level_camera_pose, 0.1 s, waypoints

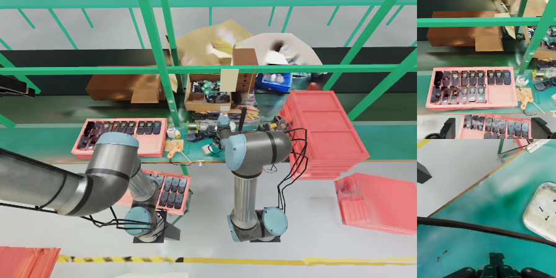R 83 1097 618, 0 100 0, -82 0 58, 2. L -542 341 368, -1 87 49, 100 1 0, 88. Camera 1126, -1 85 53, 100 1 0
R521774404500600500418500558002 L364585342499587549600501500088

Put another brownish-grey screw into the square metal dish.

R504776407500600500436500577000
